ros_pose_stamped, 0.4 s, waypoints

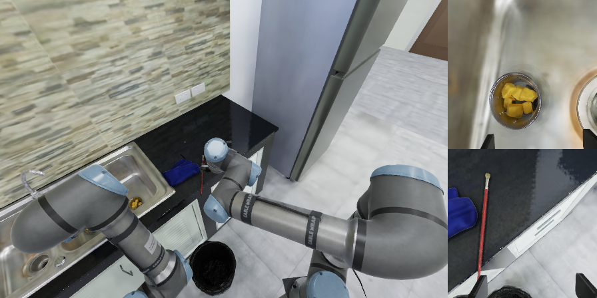R 486 9 142, 40 0 -91, -3 -100 -1, 88. L 427 663 -112, -10 35 -93, 73 -61 -31, 88. Camera -53 5 872, 68 -3 -73, -8 -100 -3
right_pose: {position: {x: 0.4856, y: 0.0086, z: 0.1421}, orientation: {x: -0.978, y: 0.016, z: -0.207, w: 0.001}}
right_gripper: {position: 0.0876}
left_pose: {position: {x: 0.4273, y: 0.6633, z: -0.1115}, orientation: {x: -0.897, y: -0.401, z: -0.026, w: 0.185}}
left_gripper: {position: 0.0876}

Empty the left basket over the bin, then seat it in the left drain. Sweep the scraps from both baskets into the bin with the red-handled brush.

right_pose: {position: {x: 0.4600, y: 0.0946, z: 0.0934}, orientation: {x: -0.977, y: 0.011, z: -0.212, w: 0.000}}
left_pose: {position: {x: 0.4274, y: 0.6636, z: -0.1113}, orientation: {x: -0.897, y: -0.401, z: -0.026, w: 0.186}}
